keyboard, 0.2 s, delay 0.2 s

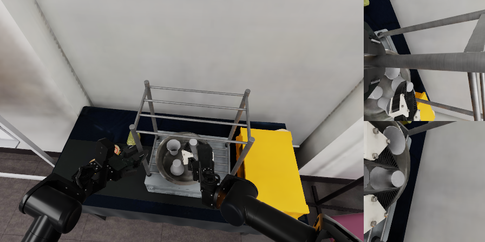R 51 822 454, -12 53 84, 99 0 15, 39. L -149 702 361, 55 47 69, 78 0 -63, 18. Camera 1051, 0 82 58, 100 0 0

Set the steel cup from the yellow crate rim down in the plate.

R> f5 x39 L> x18
